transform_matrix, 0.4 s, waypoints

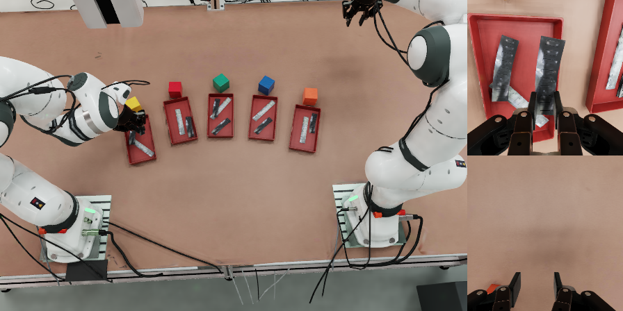R 621 -515 249, 0 0 -100, -1 -100 0, 44. L 319 301 69, 6 -27 -96, 23 -93 27, 21. Camera -308 -25 1214, 40 -2 -92, -5 -100 0
right matrix: 1.000 -0.013 0.002 0.621 -0.013 -1.000 0.000 -0.515 0.002 0.000 -1.000 0.249; gripper: 0.044
left matrix: 0.971 0.232 0.056 0.319 0.238 -0.933 -0.269 0.301 -0.010 0.275 -0.961 0.069; gripper: 0.021

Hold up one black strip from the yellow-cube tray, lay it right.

right matrix: 1.000 -0.012 -0.004 0.621 -0.012 -1.000 -0.002 -0.515 -0.004 0.002 -1.000 0.249; gripper: 0.045
left matrix: 0.972 0.225 0.063 0.322 0.233 -0.936 -0.262 0.300 0.000 0.270 -0.963 0.036; gripper: 0.000
